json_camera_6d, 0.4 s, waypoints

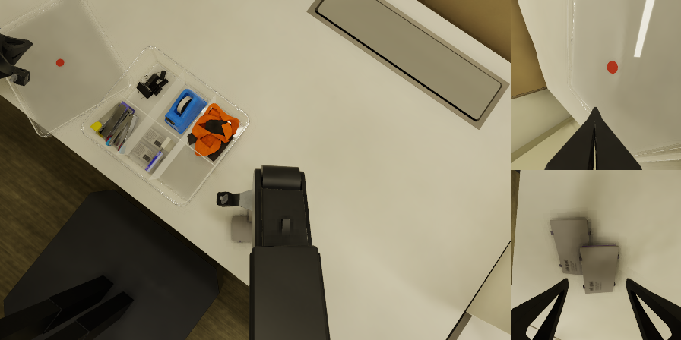R 32 84 782, 0 28 96, 3 -96 28, 84. L -524 -289 820, 40 -47 78, -44 65 62, 0. Camera 832, 0 -12 -99
{"right": {"position": [0.032, 0.084, 0.782], "rotation": [-0.999, -0.030, 0.010, 0.032, -0.961, 0.276], "gripper": 0.084}, "left": {"position": [-0.524, -0.289, 0.820], "rotation": [0.802, 0.595, -0.054, -0.441, 0.651, 0.618], "gripper": 0.000}}

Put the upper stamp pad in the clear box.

{"right": {"position": [0.032, 0.085, 0.782], "rotation": [-1.000, -0.030, 0.010, 0.031, -0.961, 0.276], "gripper": 0.085}, "left": {"position": [-0.517, -0.288, 0.821], "rotation": [0.799, 0.597, -0.067, -0.432, 0.648, 0.628], "gripper": 0.000}}
